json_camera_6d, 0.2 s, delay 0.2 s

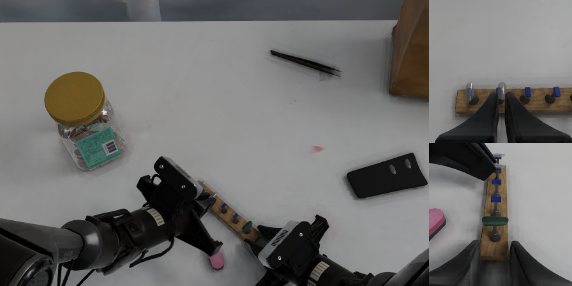R 69 153 903, -60 -28 75, 69 -64 32, 24. L -15 95 913, 56 -16 81, 71 60 -37, 5. Camera 881, -5 -48 -87
{"right": {"position": [0.069, 0.153, 0.903], "rotation": [-0.391, -0.713, -0.582, 0.694, -0.644, 0.322], "gripper": 0.024}, "left": {"position": [-0.015, 0.095, 0.913], "rotation": [0.425, -0.785, -0.451, 0.709, 0.598, -0.374], "gripper": 0.005}}

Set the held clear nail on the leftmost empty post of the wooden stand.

{"right": {"position": [0.069, 0.153, 0.903], "rotation": [-0.392, -0.713, -0.582, 0.694, -0.644, 0.322], "gripper": 0.020}, "left": {"position": [-0.017, 0.095, 0.915], "rotation": [0.421, -0.785, -0.454, 0.712, 0.597, -0.371], "gripper": 0.003}}
